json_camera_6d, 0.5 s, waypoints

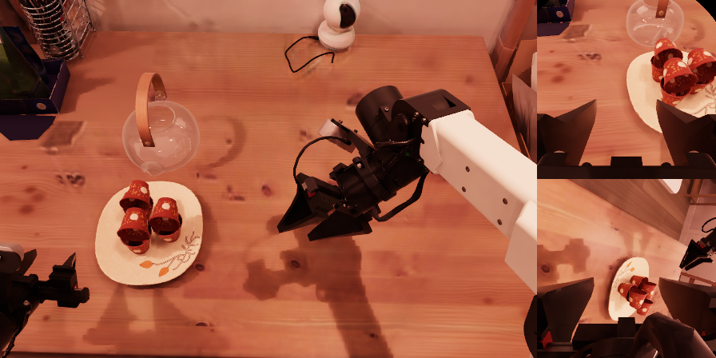R 45 69 675, -72 56 42, -62 -24 -74, 69. L -307 114 710, 9 -38 92, 99 8 -6, 57. Camera 769, -1 -58 -82
{"right": {"position": [0.045, 0.069, 0.675], "rotation": [0.312, 0.795, -0.520, -0.622, -0.242, -0.745], "gripper": 0.069}, "left": {"position": [-0.307, 0.114, 0.710], "rotation": [0.047, -0.921, -0.387, 0.995, 0.078, -0.064], "gripper": 0.057}}

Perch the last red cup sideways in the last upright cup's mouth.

{"done": true}
